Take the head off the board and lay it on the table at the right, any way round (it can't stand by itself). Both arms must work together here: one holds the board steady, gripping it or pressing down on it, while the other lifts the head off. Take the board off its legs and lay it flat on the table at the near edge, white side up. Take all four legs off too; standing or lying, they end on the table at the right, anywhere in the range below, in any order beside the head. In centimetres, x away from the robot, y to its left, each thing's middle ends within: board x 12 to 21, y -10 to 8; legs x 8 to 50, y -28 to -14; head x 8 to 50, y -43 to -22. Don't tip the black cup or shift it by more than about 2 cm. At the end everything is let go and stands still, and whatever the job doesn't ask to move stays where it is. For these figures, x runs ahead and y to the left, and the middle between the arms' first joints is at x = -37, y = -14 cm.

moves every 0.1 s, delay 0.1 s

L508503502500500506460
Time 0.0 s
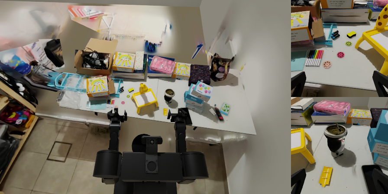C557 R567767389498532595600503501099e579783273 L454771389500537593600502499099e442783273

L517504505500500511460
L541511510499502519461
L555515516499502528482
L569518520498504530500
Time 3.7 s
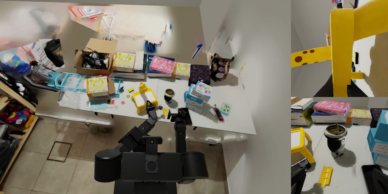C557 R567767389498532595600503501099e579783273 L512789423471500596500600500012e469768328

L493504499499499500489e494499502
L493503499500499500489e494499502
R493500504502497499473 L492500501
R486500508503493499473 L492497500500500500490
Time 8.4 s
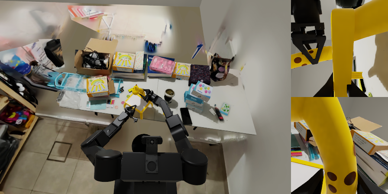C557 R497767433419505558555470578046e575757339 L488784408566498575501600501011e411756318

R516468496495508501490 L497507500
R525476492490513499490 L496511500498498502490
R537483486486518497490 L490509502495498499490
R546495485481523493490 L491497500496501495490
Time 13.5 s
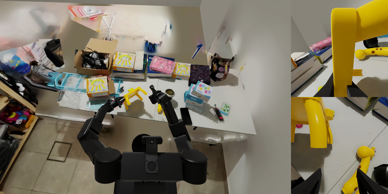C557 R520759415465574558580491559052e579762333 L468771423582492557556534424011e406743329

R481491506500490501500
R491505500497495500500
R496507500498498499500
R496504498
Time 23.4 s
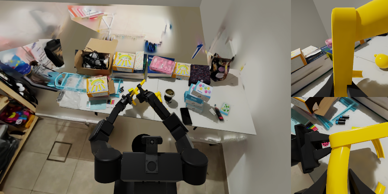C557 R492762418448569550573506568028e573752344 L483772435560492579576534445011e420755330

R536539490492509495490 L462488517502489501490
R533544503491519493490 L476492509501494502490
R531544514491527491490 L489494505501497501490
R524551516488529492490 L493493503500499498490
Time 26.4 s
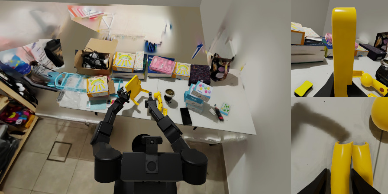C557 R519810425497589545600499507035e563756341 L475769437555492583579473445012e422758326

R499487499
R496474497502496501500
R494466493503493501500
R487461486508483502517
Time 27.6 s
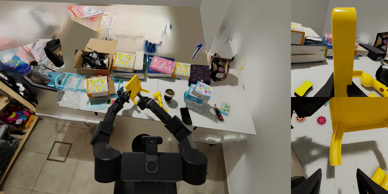C557 R494781412454576546568497573051e578753342 L475769437555492583579473445012e422758326

R493504500
R497503500
R497502499
R497502499
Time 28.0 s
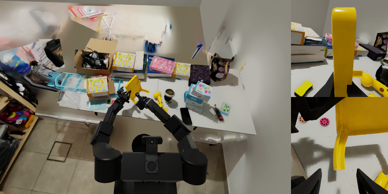C557 R492782412453576545566496575051e577752343 L475769437555492583579473445012e422758326

R497501499
R497501499
hold
hold
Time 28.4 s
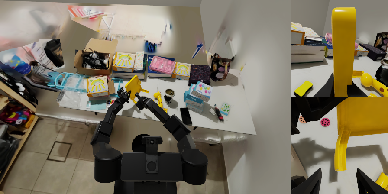C557 R491782412453576545566497575051e576752343 L475769437555492583579473445012e422758326

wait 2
R496507504
R493512508
R488522513
R486526518500500498500
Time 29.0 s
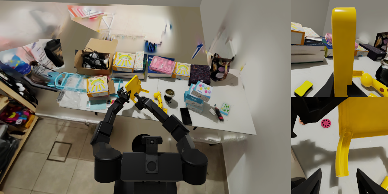C557 R489785414451575544566498575051e573752344 L475769437555492583579473445011e422758326

R489526516499500497500
R494522513500501496500
R501512509500501497460
R503503503500500498460
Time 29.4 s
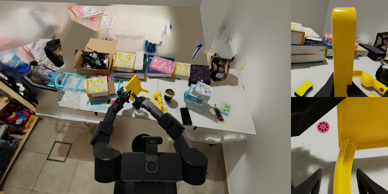C557 R484793419452576544566498575045e566749347 L475769437555492583579473445011e422758326

R501498500501499499463
R500497499501499500472
R504500497501499499472 L499498500
R508502495501500499472 L497498501501499500490
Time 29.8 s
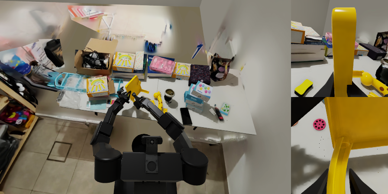C557 R485795420454577544567498574029e565749347 L475770436555493583579472445011e422759326

R516508489500500499490 L494498502501497501490
R526516484498499497490 L491498504500496502490
R533523480497500496490 L484498507501494502490
R536527478496500496490 L474493511502492503490
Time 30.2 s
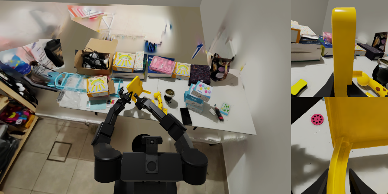C557 R489795418455577545567497574029e570751345 L479770435556492582578471444011e423760325

R543527474495507496490 L465489514502490503490
R551527473495514495490 L459487515503489504490
R551508474498524499490 L477491508502495503490
R546482479501531502490 L493492504502498502490
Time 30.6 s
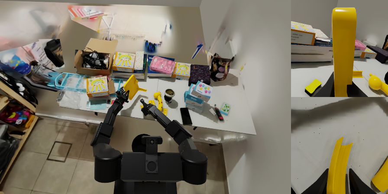C557 R507806409468583545579498561029e580759335 L470770438547493588584473453011e422760324

R539475477503531504490 L495493499501502501490
R542482476503533503490 L496493493501507500490
R534499482501525503490 L492496482499514499490
R522512490501515502490 L483501475497518500490
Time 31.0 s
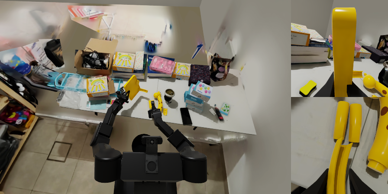C557 R523801401490583555598498521029e584768322 L472769436552491585581472448011e421760324

R514518498501508500490 L477506473496518501490
R505522500 L480508475496517500490
R502519500 L486505483497513501490
R503513498 L487503493498507501490
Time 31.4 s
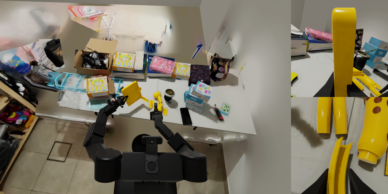C557 R529807399496581559600499508029e583772317 L469769422576490564558466426011e412755322

R503505499 L489499499499503501490
R502502499 L490499504
R501501499 L491498504
R501501499 L492497503
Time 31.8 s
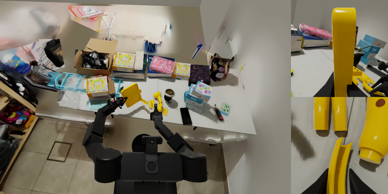C557 R529809399496581558600499508029e583772316 L468770420579491560554464424011e411753323

L492497503
L491498503
L493497503
L497498502
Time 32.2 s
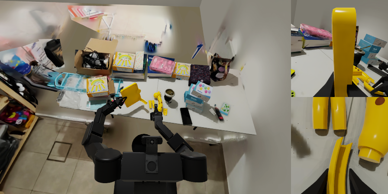C557 R529809399496582558600499508029e583772316 L467769421579491560554465424011e410752323

hold
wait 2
R500500500500500500514
R500499500500500500508
R500499500500500500507
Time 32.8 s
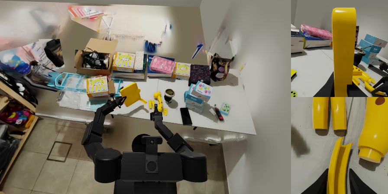C557 R529809399496582558600500508032e583772316 L467769421579492560555465424011e410752323

hold
R501494500
R501488499
R498473501500497500500
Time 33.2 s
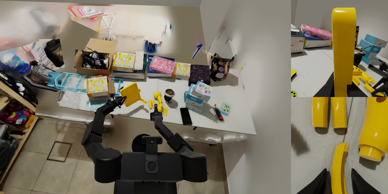C557 R529809398496583556600500507036e583772316 L467769421579492560555465424011e410752323

R496460504501493500500
R493448518503483500516
R488447523502473500516
R484452530502470500510
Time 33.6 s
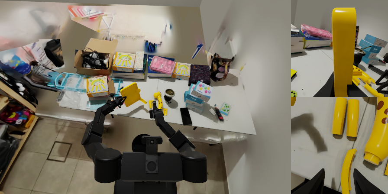C557 R524796399484584551597503526046e586767322 L467769421579492560555465424011e410752323

R480459533501470500500
R476474536499475498500
R477486538499482497500
R478496527498488498500
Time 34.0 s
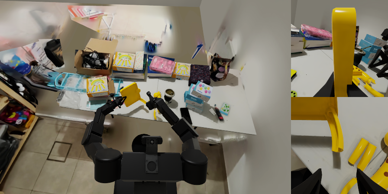C557 R513780411462583540577504564051e589753338 L467769421579492560555465424011e410752323

R483499517498493498500
R496503509498498498500
R503503505
R502501502
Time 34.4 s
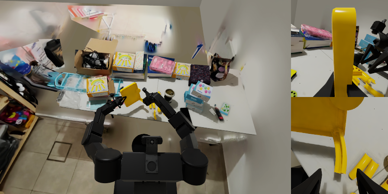C557 R507779417459584535571505570051e583747345 L467769421579492560555465424011e410752323

R501500502
R501500502
R501499502
R501498501
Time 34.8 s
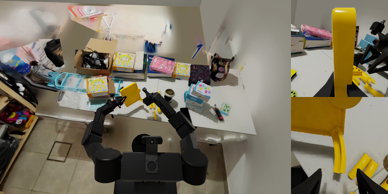C557 R507779417459585535571505570051e583747346 L467769421579492560555465424011e410752323

hold
hold
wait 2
R498505503
R494511505
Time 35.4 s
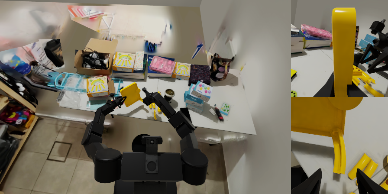C557 R507779418459584535571505571051e582746346 L467769421579492560555465424011e410752323

R491524508498500499500
R486531509
R489528508498500497500
R495523507498501497500
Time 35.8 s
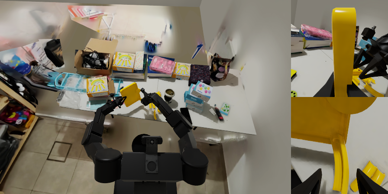C557 R503785420458584534570506571051e578746348 L467769421579492560555465424011e410752323

R499511505499501498460
R502503501500501498460
R501500500501500499463
R501500500501500499473
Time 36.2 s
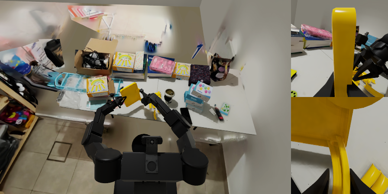C557 R502791422460585533570506571028e575745349 L467769421579492561555465424011e410752323

R507503498500500499473 L499500500500499500490
R513505497500501498473 L497500501500498501490
R526508493499502497490 L492502502500496502490
R539513488498502496490 L487504504499493502490
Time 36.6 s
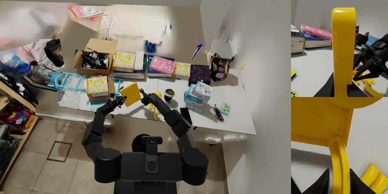C557 R503790421460585533570506571028e576745348 L467768421579492560555466423011e410752323

R551521485496503495490 L479506506498490502490
R559526484495505494490 L470507510498487503490
R560527482495511494490 L459504514498485503490
R550523481498516496490 L463500508499489503490
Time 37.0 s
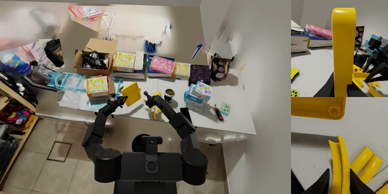C557 R517794416466588532573504568028e585749343 L464769423573494568563466430012e410754321

R508505473504520500490 L490504500499495502490
R482493468508526503490 L505505495
R470495462509527505490e467545461 L508509490503499505490
R469499463509527505490e457542463 L508512488505497512490
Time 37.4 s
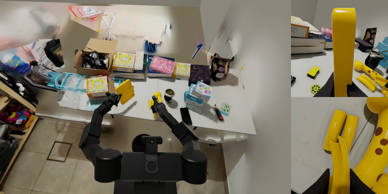C557 R528799408486587547594496534028e588760331 L456769426566498575571470436011e406753318

R474511473505520506490 L514518476511496522490
R485521484503513504490 L516520469517495532490
R498525494501507500490 L519520461518495535490
R503530496498502499490 L524520460519496537490
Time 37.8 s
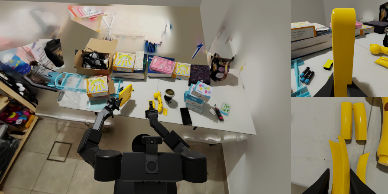C557 R518802400494582557600501509028e576771321 L457777420556508583581513444011e405756310

R504521499 L528519460519496536490
R502513497497502500490 L526521461518495536490
R500507497 L525523461517495535490
R499505498 L526526461517495535490
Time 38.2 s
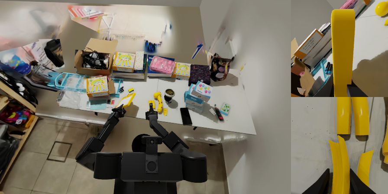C557 R520808400496582557600499508028e575772320 L461784408539511591559573466011e405760300

R501504498499501501514 L526528462517494534490
R500503498499501501509 L527530463516494533490
R500503498499501501508 L525537469511495525490
R500503497 L521542475506495518490e527521488
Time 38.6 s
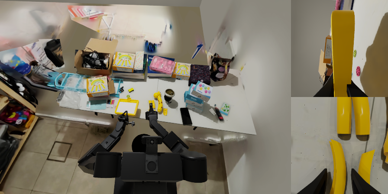C557 R519808400496582557600499508035e574772320 L469791396526500596513599496011e409766295

R500497497 L521543483502497511490e529520492
R500490497 L520540490
R504475498503500500500 L514529497
R508462497505499500500 L511521501
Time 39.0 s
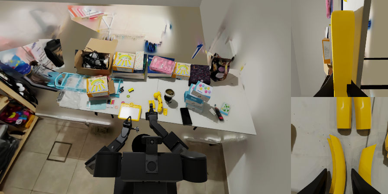C557 R519808398496584554600500507035e575772319 L475805391522500597500600500012e418772294

R523457495510499500500 L508511503
R535457493514499499500 L509504504
R543463488515500499500 L509501501
R543467486515500500500 L508500499
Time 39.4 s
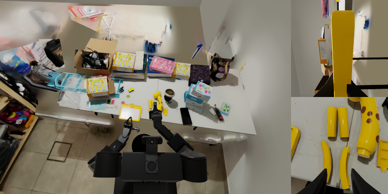C557 R528793396496577564600499507035e584771316 L476809392522501598500600499011e421773295

R534474490511500500500 L508500499
R524479494508500500500 L508500498
R511487498505500500500 L508500498
R504494498 L507500498
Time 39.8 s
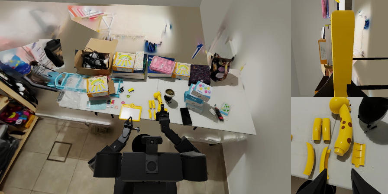C557 R539785392496568573600498507035e595771309 L477809392522500598500600500011e422773295

R504498499 L503500499
R504497500
R504497500
R504498500
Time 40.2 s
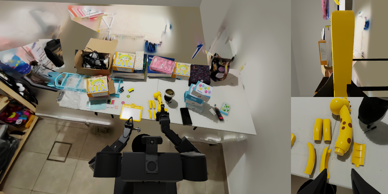C557 R540785392496568573600499507035e596771309 L478809392522500597500600500011e422774295

R502498500
hold
hold
hold
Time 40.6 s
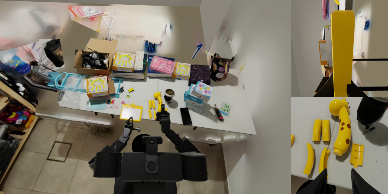C557 R540784392496567574600498507035e596771309 L478809392522500597500600500011e422774295

hold
L501500499500500500537
L500501498500500500537
L500501498500500500529
L499502499500500500509
L499501495
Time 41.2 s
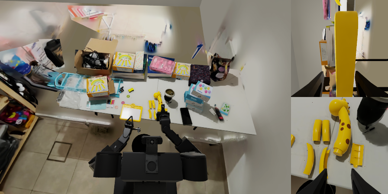C557 R540784392496567574600498507035e596771309 L478809392523499597500600501046e422774295

L498503491
L495504479
L491506469
L489505464
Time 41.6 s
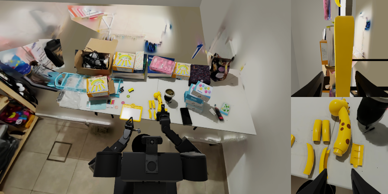C557 R540784392496567574600498507035e596771309 L479809388522499597501600501047e422774292

L486504466
L490502474
L494501482
L495499491
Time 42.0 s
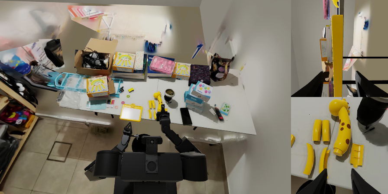C557 R540784392496567574600498507035e596771309 L476811378522499597501600500047e418773285

L495500494
L495502496
L495502495
L495502495
L495502495
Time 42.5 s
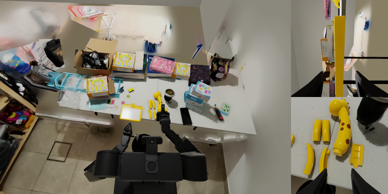C557 R540784392496567574600498507035e596771309 L475810377522499597501600501047e418773284

L496502497
L499501498
hold
hold
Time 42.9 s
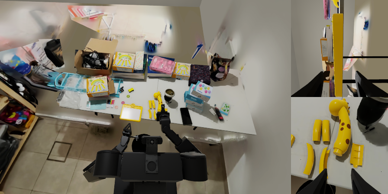C557 R540784392496567574600498507035e596771309 L475811376523500597500600500047e417773283

hold
hold
hold
hold
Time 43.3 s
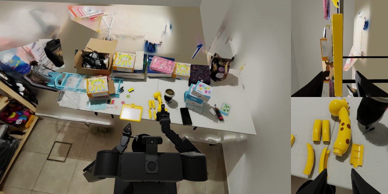C557 R540784392496567574600498507035e596771309 L475811376523500597500600500047e417773283

hold
hold
hold
hold
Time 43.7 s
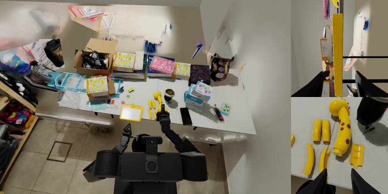C557 R540784392496567574600498507035e596771309 L474811376523500597500600500047e417773283

hold
hold
hold
hold
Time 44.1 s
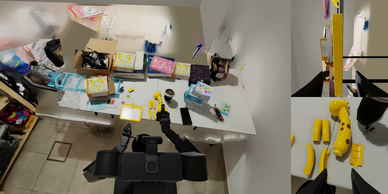C557 R540784392496567574600498507035e596771309 L474811376523500597500600500047e417773283

done
